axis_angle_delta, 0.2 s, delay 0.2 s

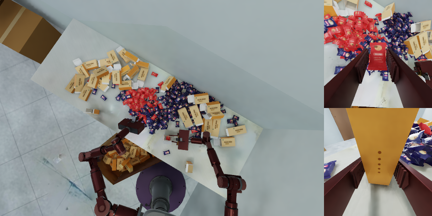R 499 90 44, -21 93 -30, 98 21 -1, 40. L 584 363 219, 58 -23 -78, 5 -95 31, 29. Camera 585 188 1441, 10 3 -99, 29 -96 0

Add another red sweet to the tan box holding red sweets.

right position: 0.0 0.0 0.0; gripper: 3.8
left position: -1.2 -14.0 -3.9; rotation: -0.06 1.00 -0.08 25.6; gripper: 2.4
